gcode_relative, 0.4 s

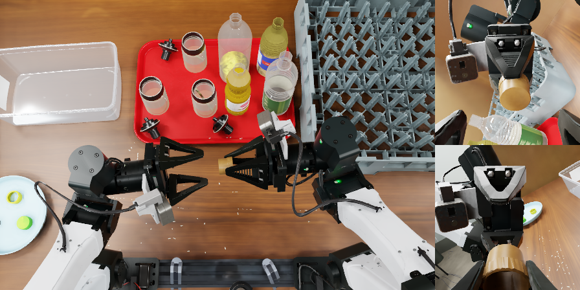R 192 -11 238, -8 100 -3, 85 5 -52, 31. L 184 50 241, 11 -99 0, -51 -5 -86, 71. Camera 18 5 889, 31 1 -95, -1 -100 -2

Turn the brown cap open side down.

T1 G91 G1 X0.0 Y0.0 Z0.0 A0.0 B0.0 C0.0 S0.0
T2 G91 G1 X5.8 Y-6.3 Z-8.0 A-1.0 B2.5 C1.5 S70.4
